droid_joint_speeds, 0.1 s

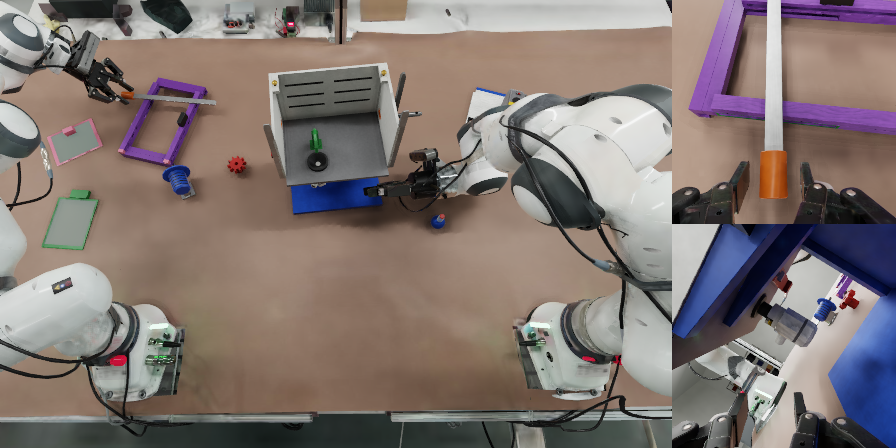R joints 53 45 -26 -130 119 74 -107, 347 -64 104, -17 98 6, 52 14 -84, 40. L joints 29 65 -16 -52 -17 105 125, 720 693 45, -3 -49 -87, -99 12 -4, 44. Camera -51 23 935, 35 0 -94, 0 -100 -1

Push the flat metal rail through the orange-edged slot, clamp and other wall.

[0.00, 0.00, 0.00, 0.00, 0.00, 0.00, 0.00, 0.54, 0.00, 0.01, -0.01, 0.02, 0.01, -0.02, 0.00, 0.50]
